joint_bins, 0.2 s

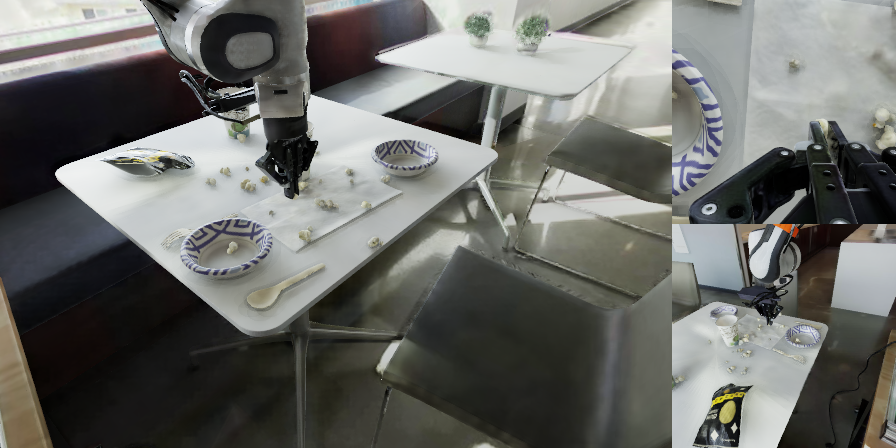R joints 15 29 -9 -120 9 148 79, 581 58 64, 0 0 -100, 99 17 0, 8. Camera 218 -531 473, 51 64 -58, 78 -63 -2

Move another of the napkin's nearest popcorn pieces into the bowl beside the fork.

128 128 128 128 128 128 128 22
